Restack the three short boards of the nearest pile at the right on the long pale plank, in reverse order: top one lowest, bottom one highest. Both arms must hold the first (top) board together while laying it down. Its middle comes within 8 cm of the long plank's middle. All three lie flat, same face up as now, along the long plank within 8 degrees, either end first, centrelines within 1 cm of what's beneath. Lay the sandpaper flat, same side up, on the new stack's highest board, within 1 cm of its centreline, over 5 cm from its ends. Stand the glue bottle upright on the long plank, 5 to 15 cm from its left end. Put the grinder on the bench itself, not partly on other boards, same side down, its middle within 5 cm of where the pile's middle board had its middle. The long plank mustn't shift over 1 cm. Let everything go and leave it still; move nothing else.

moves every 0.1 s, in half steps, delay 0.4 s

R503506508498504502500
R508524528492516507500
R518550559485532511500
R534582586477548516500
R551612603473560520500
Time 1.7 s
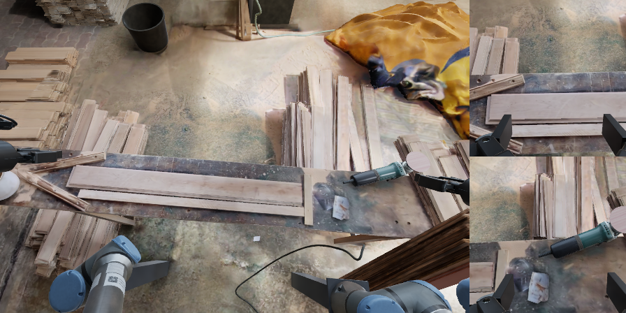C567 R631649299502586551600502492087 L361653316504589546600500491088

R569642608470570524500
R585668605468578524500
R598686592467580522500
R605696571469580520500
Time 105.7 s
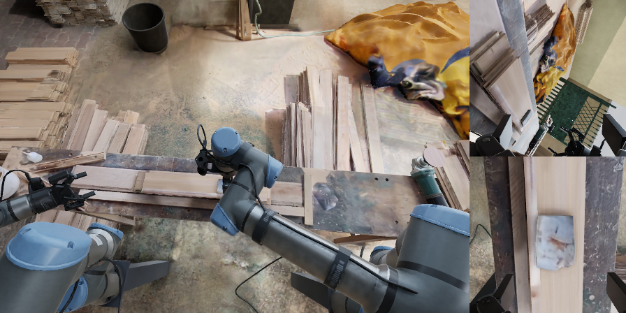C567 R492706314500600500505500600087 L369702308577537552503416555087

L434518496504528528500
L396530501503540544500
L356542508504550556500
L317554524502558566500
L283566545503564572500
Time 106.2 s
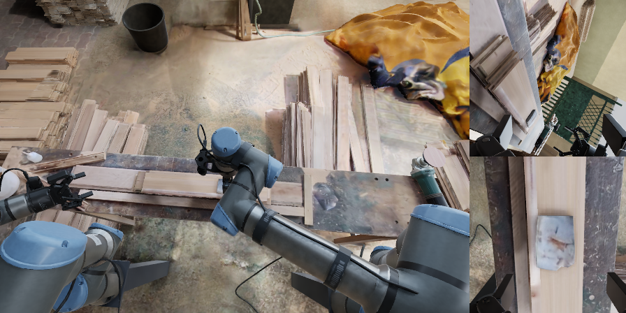C567 R492706314500600500505500600087 L365702307578540549510416553087

L258570568501564576500
L244570593501564578500
L247564613499558576500
L262556628499552572500
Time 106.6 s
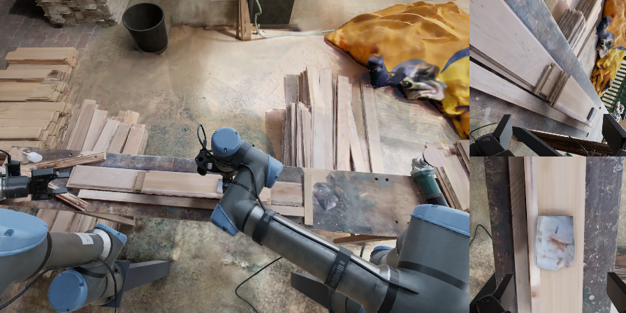C567 R492706314500600500505500600087 L337711310570567525555427541087

L290546628498542566500
L330532618500534556500
L374522597501526542500
L424512563500516526500
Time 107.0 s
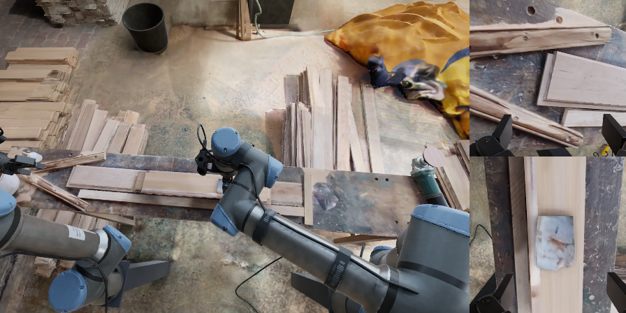C567 R491706314500600500505500600087 L292723327535594504593465511087

L468506528499506510500
L492502507
hold
hold
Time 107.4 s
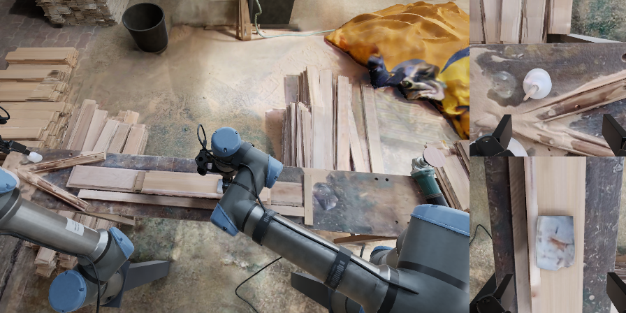C567 R491706314500600500505500600087 L262728347503600500600497491087

hold
L498506502
L498512504
L496518504
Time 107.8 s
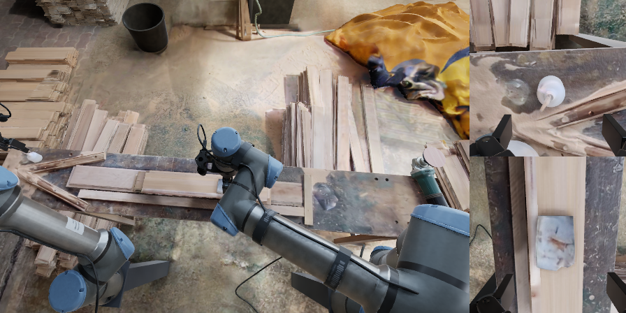C567 R491706314500600500505500600087 L260729349500600499599500490087

L496518506
L498524504
L500528502
L500532500
L502534500
L502534500
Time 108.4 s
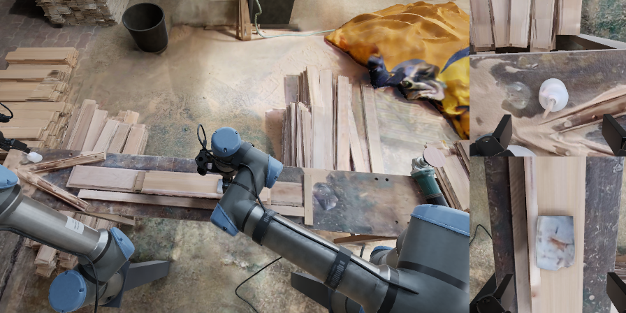C567 R491706314500600500505500600087 L259732350500600499599500490087

L502532500
L500532500
L500532500
L502534500
